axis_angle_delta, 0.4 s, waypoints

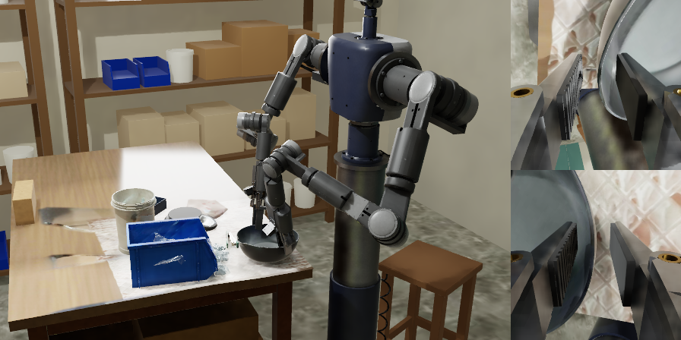R 363 -18 57, 19 29 -94, 0 -96 -29, 24. L 347 182 71, -27 -35 -90, 25 -92 29, 24. Camera 973 1687 908, -31 -89 -34, -94 33 0

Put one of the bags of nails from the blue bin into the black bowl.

right position: -0.2 -0.2 2.4; rotation: 0.72 -0.42 0.55 0.5; gripper: 4.0
left position: 0.5 0.6 2.2; rotation: -0.56 -0.17 0.81 0.2; gripper: 4.0
